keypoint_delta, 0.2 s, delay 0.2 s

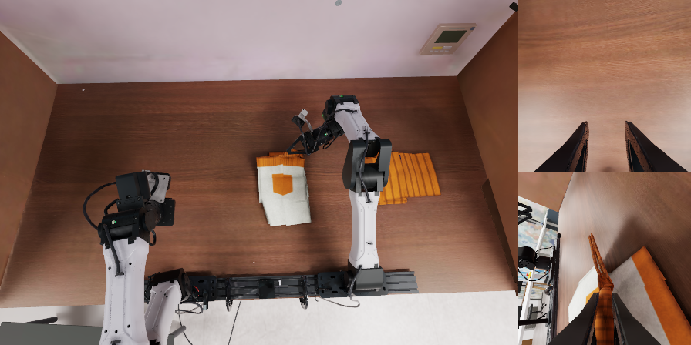R 111 829 393, -85 42 -31, 20 80 56, 12. L -263 743 182, -9 92 37, 99 11 -3, 31. Camera 901, 1 93 36, 100 -1 0

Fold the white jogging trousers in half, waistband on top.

R499499500497483488505516511 L500500500504501500495500500
